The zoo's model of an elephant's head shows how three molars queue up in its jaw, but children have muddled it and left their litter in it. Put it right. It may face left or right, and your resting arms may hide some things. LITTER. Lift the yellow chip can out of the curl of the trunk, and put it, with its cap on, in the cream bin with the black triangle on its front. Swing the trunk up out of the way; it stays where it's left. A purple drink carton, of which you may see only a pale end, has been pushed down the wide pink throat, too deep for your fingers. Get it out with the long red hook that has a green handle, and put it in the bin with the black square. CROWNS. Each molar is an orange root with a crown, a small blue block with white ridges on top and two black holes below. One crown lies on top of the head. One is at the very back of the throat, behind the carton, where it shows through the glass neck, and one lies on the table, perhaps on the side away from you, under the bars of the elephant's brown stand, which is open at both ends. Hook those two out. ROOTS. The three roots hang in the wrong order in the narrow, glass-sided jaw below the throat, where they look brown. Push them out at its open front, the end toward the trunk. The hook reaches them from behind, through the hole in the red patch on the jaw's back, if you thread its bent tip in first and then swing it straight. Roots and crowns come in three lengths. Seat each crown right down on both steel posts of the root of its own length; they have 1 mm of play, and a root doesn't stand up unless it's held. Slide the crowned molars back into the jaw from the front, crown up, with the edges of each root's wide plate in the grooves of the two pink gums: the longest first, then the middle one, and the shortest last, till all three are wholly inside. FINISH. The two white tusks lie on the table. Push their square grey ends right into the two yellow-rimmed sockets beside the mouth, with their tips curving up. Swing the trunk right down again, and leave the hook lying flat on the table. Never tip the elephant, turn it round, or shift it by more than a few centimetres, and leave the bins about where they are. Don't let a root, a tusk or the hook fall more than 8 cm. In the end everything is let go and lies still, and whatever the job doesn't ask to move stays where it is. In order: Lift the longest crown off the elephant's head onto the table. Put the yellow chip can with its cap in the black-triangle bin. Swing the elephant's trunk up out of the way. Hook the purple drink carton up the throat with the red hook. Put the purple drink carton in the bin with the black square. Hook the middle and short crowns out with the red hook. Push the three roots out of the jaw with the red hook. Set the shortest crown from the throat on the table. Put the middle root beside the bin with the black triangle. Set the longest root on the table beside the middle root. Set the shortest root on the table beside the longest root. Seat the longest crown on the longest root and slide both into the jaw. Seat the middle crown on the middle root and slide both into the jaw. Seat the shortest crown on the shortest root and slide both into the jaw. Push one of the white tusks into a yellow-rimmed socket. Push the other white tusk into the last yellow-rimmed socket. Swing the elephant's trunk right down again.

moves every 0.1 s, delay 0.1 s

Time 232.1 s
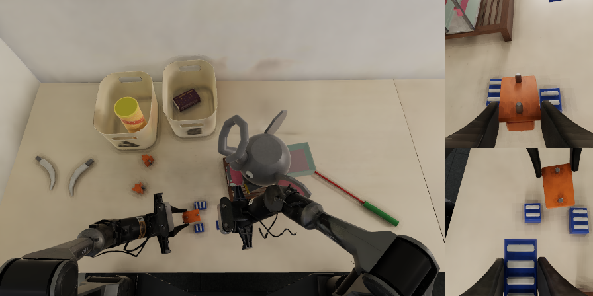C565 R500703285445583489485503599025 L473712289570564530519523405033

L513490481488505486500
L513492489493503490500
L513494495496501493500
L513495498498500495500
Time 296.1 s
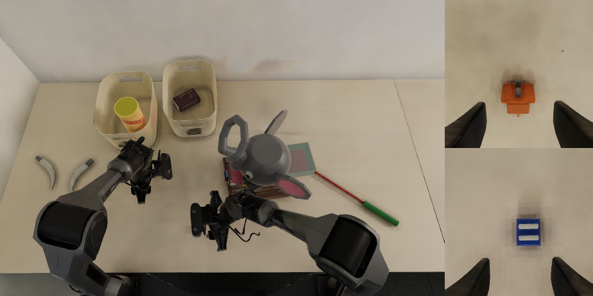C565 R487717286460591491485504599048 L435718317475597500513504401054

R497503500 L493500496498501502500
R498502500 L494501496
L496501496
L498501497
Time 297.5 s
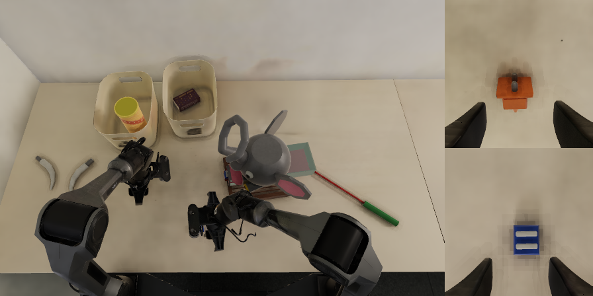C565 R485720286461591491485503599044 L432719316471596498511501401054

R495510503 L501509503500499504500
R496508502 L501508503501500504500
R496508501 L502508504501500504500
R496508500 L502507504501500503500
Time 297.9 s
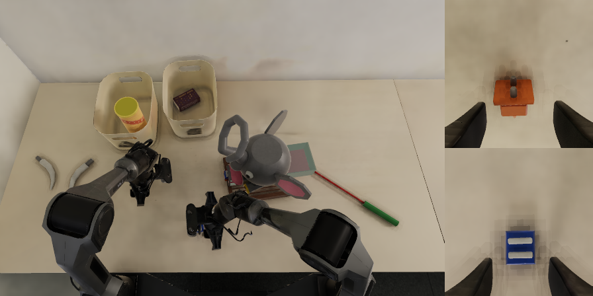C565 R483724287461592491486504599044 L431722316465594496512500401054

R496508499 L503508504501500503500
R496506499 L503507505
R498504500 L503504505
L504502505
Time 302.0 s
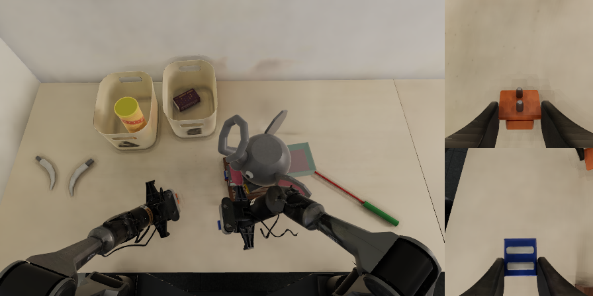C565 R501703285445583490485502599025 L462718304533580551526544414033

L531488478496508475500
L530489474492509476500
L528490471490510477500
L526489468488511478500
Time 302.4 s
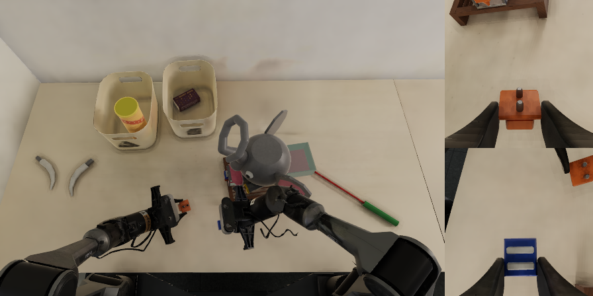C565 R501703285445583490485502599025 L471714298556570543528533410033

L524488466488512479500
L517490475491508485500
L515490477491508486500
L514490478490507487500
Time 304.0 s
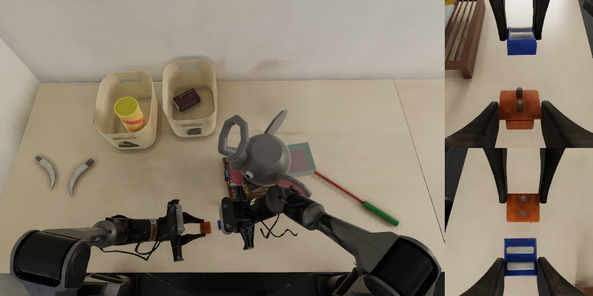C565 R501703285445583490485502599025 L486710283582556515514505401033

L503496501
L503496501
L503496500
L502497499
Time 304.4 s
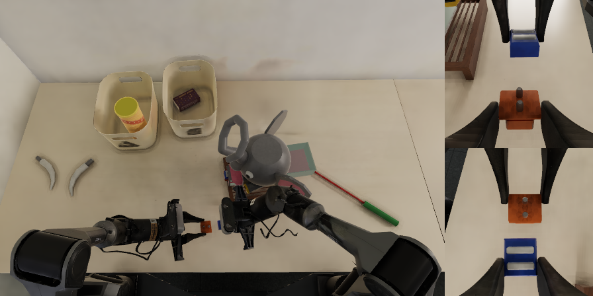C565 R501703285445583490485502599025 L486709283582555516516505401033

L501498499
hold
hold
hold
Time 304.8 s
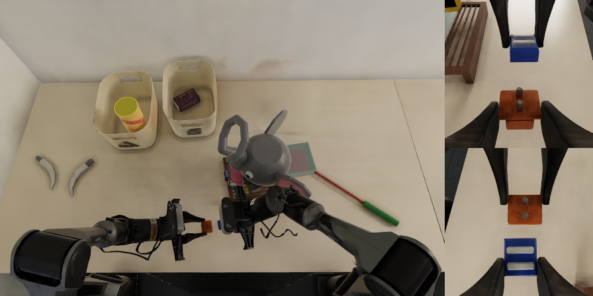C565 R501703285445583490485502599025 L486708283583554516516505401033

hold
R492499500
R485499499500501501500
R486499499
R485499500
R485498501501502502500
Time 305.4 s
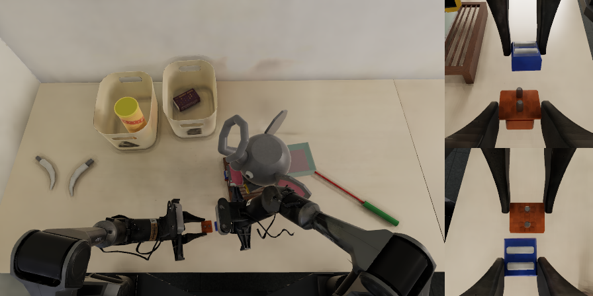C565 R498704285446583488484504599025 L486708283583554516516505401033

R484498502501502503500
R487498502501502502500
R487498501
R488498501
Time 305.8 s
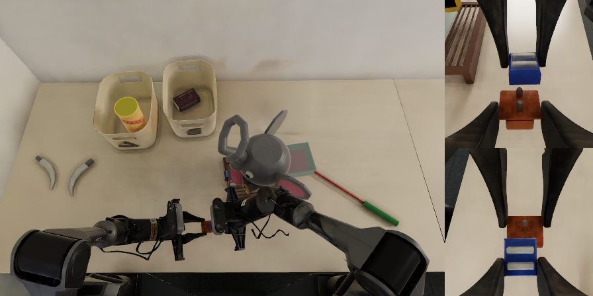C565 R495704285444582489485504599025 L486708283583554516516505401033

R490499501
R490500501
R490500501
R492500501
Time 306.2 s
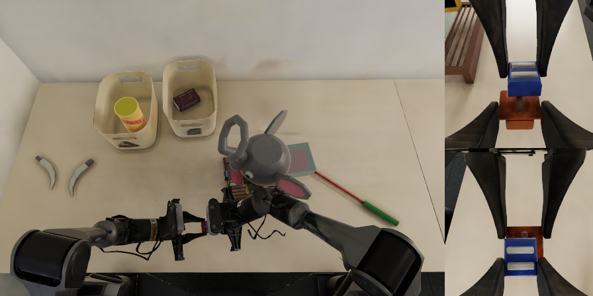C565 R493704284444582489485504599025 L486708283583554516516505401033

R494499502
R496498502
R496498502
R496498502
R496498502
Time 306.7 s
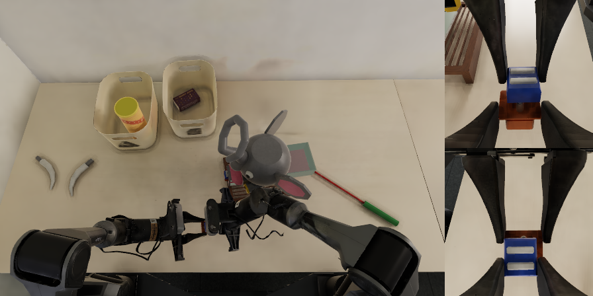C565 R492705284444582489485503599025 L486708283583554516516505401033

R497498501
R498499501
hold
hold
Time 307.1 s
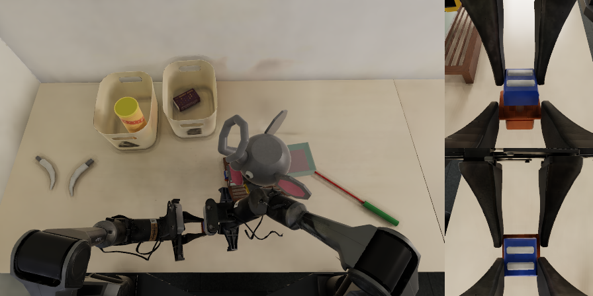C565 R491704285444582490486502599025 L486708283583554516516505401033

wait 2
R499501499
R499501500
R498503500
R498504500
R499503500
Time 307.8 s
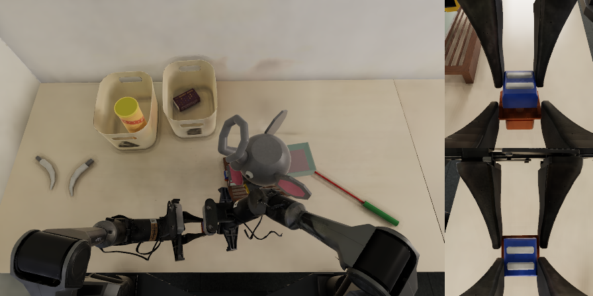C565 R491705285444582490486503599025 L486708283583554516516505401033

hold
hold
hold
R500503500
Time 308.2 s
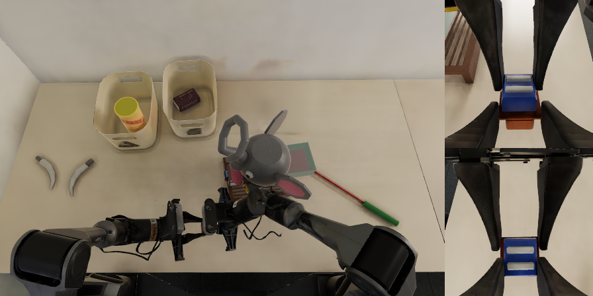C565 R490705285444582490486503599025 L486708283583554516516505401033

R500505500
R499507500
R499508499
R500507499
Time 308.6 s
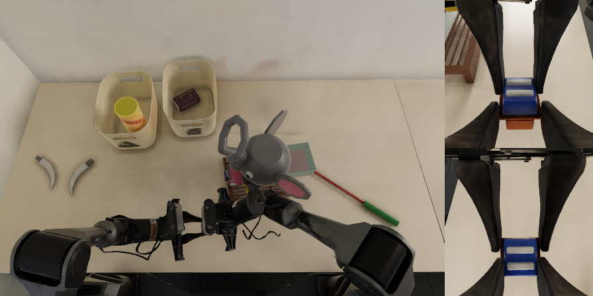C565 R490706285444582490486503599025 L486709283583554516516505401033

R501504500
R501503499
R501503499
R501503499
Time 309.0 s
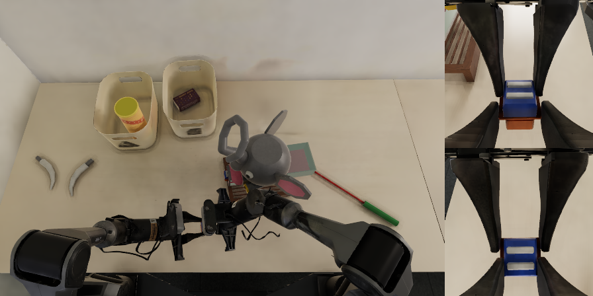C565 R489707285443582490486502599025 L486709283583554516516505401033

R501503499
R501502499
R501502499
R501502500
R501502500
R501502500
R501502500
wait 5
R501501500500500500514
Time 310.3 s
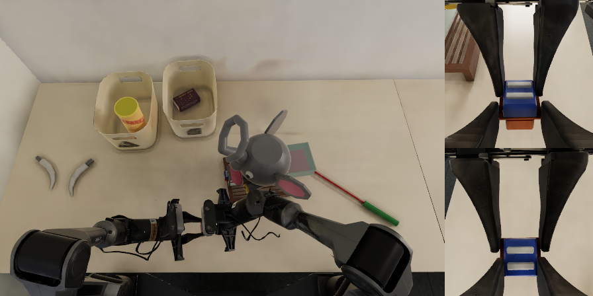C565 R489707285443582490486502599025 L486709283582554516516505401033

R501501499500500500514
R501500499500500500508
R500498500
R498495500 L497504502
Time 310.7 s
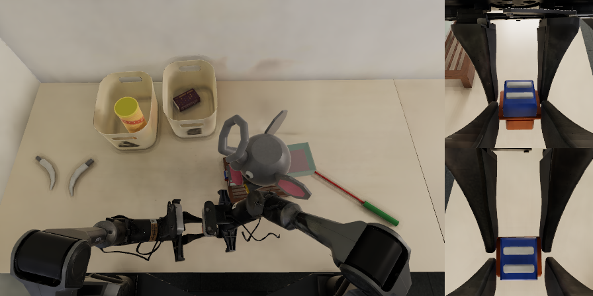C565 R490709285444582490486503599038 L487707282584552515515504401033

R498495500 L497504502
R506485501 L497504502
R514475502 L497504502
R521468495 L498503501
R526466487 L499502501
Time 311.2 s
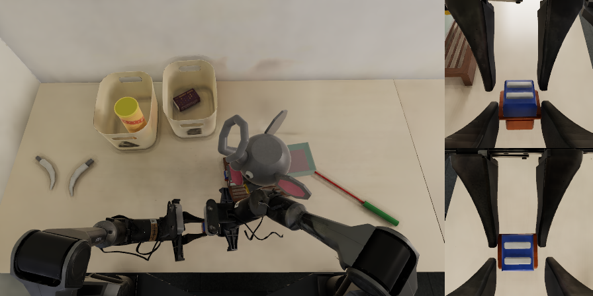C565 R492704285443582492486501599038 L487708283583553515515505401033

R525472482
R518484487 L500501515500500498500
R510494493 L501502530500500496500
R506499497 L502501536501500495500
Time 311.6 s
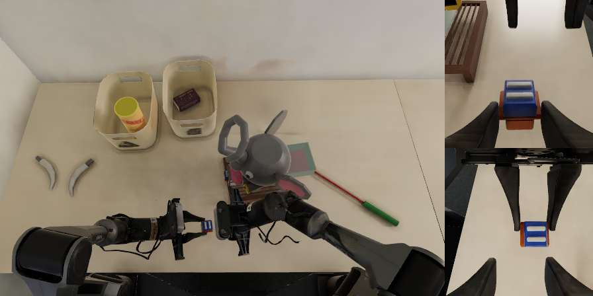C565 R497695282442581492486500599038 L486709285583554515516504401033

R504500498 L504499538502501493500
R504500498 L504499539501501492500
R504500498 L504499536501501492500
R503500498 L503499537501501492500
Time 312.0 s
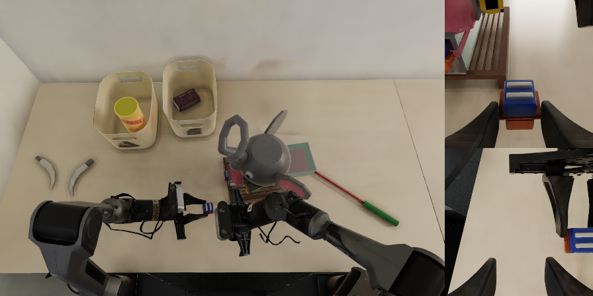C565 R498695281443582491486501599038 L487710298586549516516504401033

R502500499 L503500539501501492500
L503499536500501493500
L504499532500501493500
L505498526499501494500
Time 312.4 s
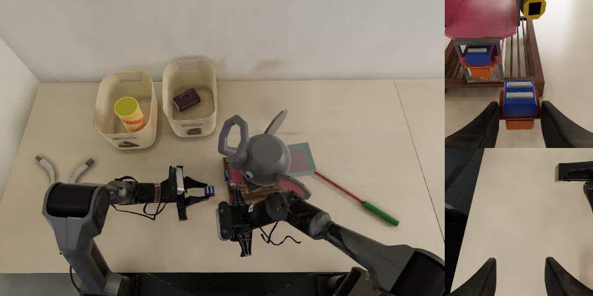C565 R499695281443582491486502599038 L488712311589543516516505401033

L505498522499501495500
L504498519499500495500
L504498515499500495500
L503498509500500496500
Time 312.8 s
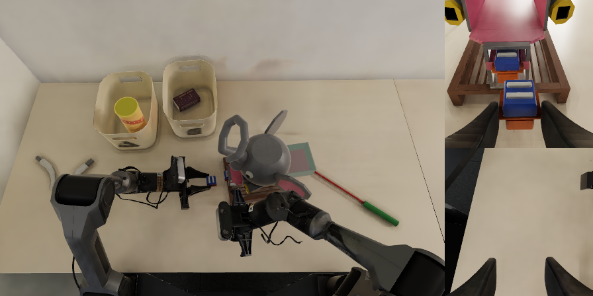C565 R499695281443582491486502599038 L489712319590539516516504401033

L505497506
L507497504
L509497505
L511497504
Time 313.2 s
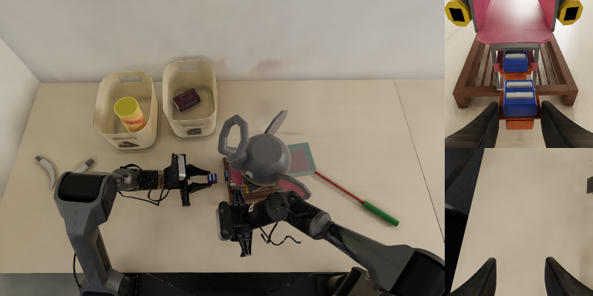C565 R499695281443582491486502599038 L490712320591538516516505401033

L511497504
L509498503
L505499503
L503499503
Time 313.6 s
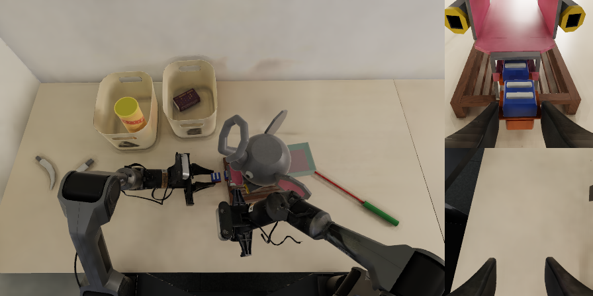C565 R499695281443582491486502599038 L492712321591537516515505401033

L502499503
L502499503
L502499502
L501500502
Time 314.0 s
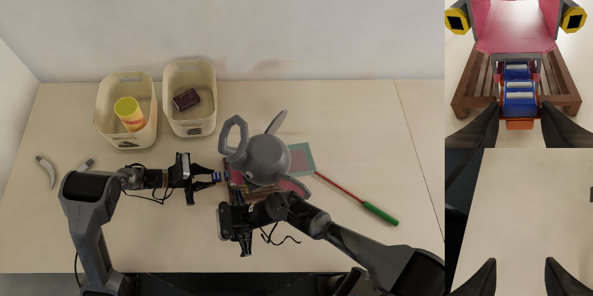C565 R499695281443582491486502599038 L493712321592537516516504401033

hold
hold
hold
hold
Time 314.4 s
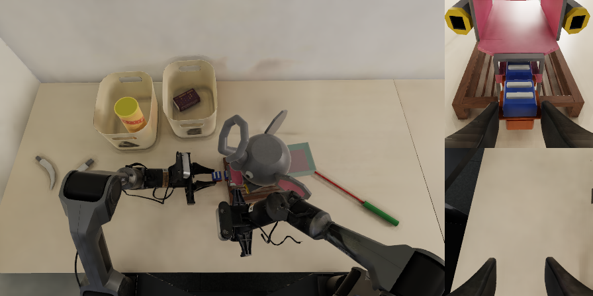C565 R499695281443582491486502599038 L493712322592537516516504401033

L503500500
L506500501502499500500
L508501501
L508501501
L505502500
L505501500
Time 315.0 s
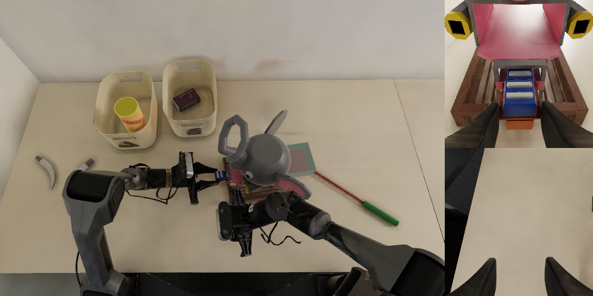C565 R499695281443582491486502599038 L495712322592536518517504402033

L506501501
L507500501
L506500501
L505500502
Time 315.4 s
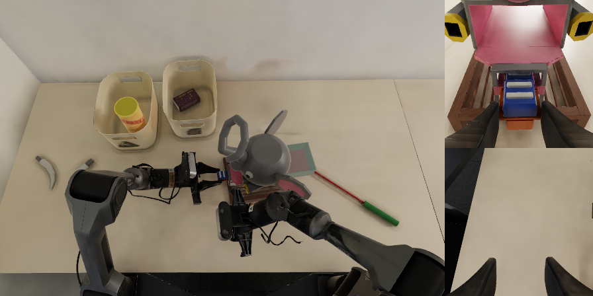C565 R499695281443582491486502599038 L497712322591536518517505402033

L504500502
L504501501
L504500500
L506500501
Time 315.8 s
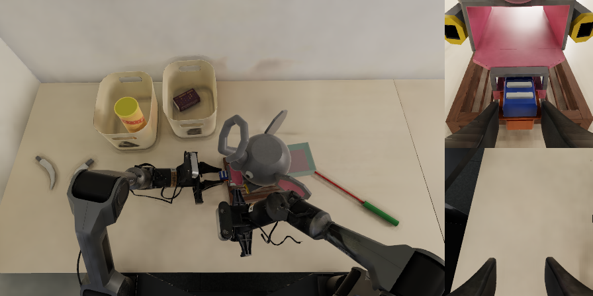C565 R499695281443582491486502599038 L499712322591537518517505402033

L508500501
L509500502
L509500502
L507500502
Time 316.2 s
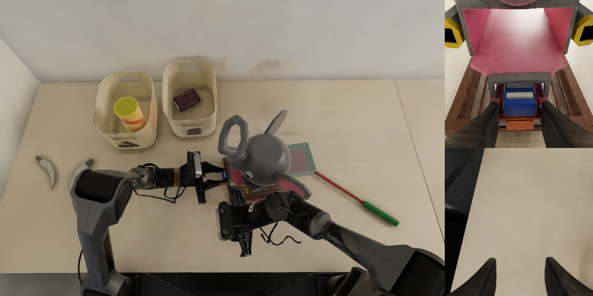C565 R499695281443582491486502599038 L501712323591537518517506402033

L504500501
hold
hold
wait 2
L501500500500499500514
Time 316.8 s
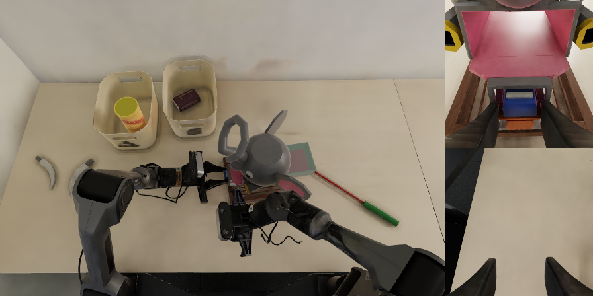C565 R499695281443582491486502599038 L502712323591537518517506402033

L501500500500499500511
L501500500500500500506
hold
hold
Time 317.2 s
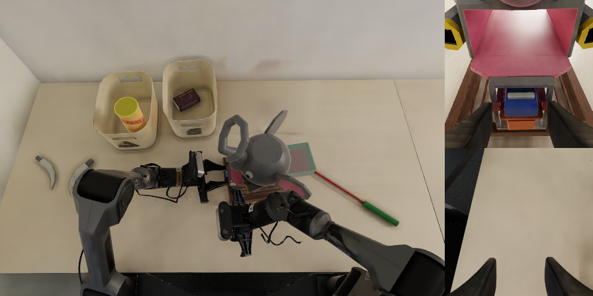C565 R499695281443582491486502599038 L502712323591537518518505402044

hold
L496499499
L490499498
L486501497499501501500
L482502496498502503500
L485502496498501502500
L490500496
L493499498499500501462
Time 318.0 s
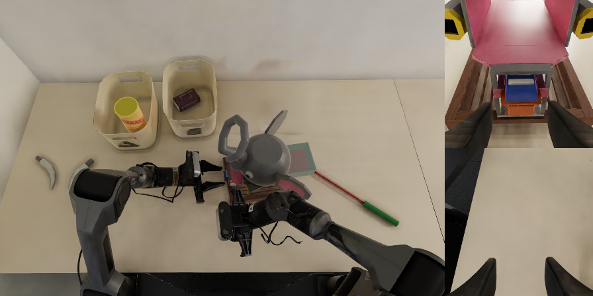C565 R499695281443582491486502599038 L499713323591539517516504401044

L494499498499500501462
L494499498499500501478
L494499498
L495499498
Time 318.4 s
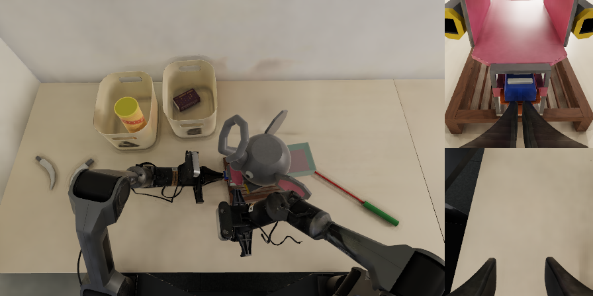C565 R499695281443582491486502599038 L499713323591539516516504401003

L497500499
hold
L504501500
L510501501
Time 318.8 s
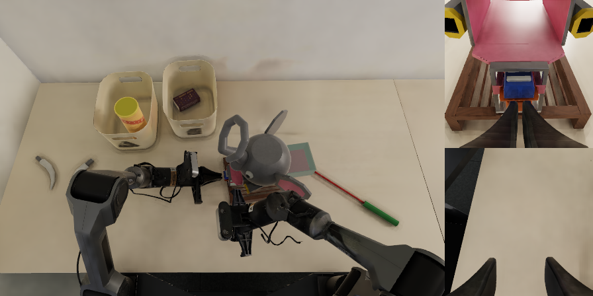C565 R499695281443582491486502599038 L498713322591539516516503401003

L513501503
L515500504
L514499505
L510500505
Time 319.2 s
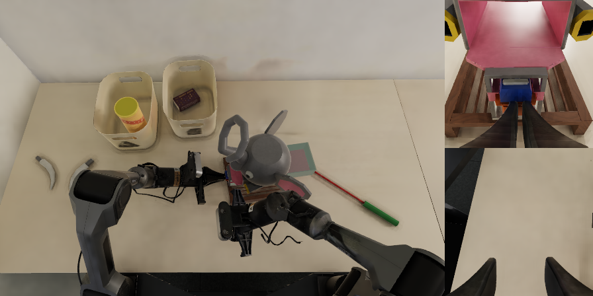C565 R499695281443582491486502599038 L501713322590540516516504401003

L510500504
L510501505
L512501505
L511502504
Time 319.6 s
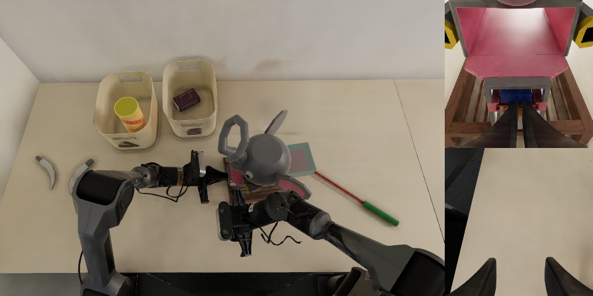C565 R499695281443582491486502599038 L503713323590540516516504401003

L509502504
L506502503
L504502503
L504502503
